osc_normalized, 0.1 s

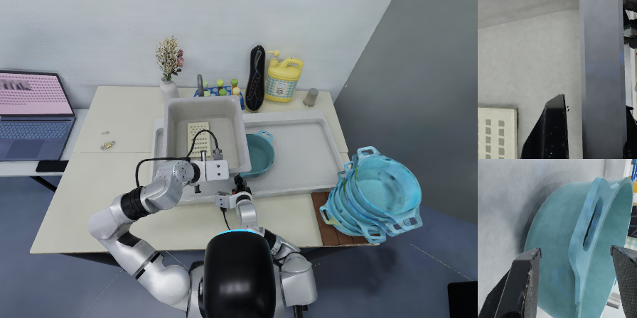R 344 -27 93, 87 11 -49, 48 8 87, 35. L 298 50 265, 43 -49 -76, -89 -7 -46, 15. Camera -21 27 868, 51 -7 -86, -4 -100 5

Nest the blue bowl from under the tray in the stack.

[0.002, 0.001, 0.000, 0.000, 0.000, 0.000, 0.13, 0.000, 0.000, 0.000, 0.000, 0.000, 0.000, 1.00]
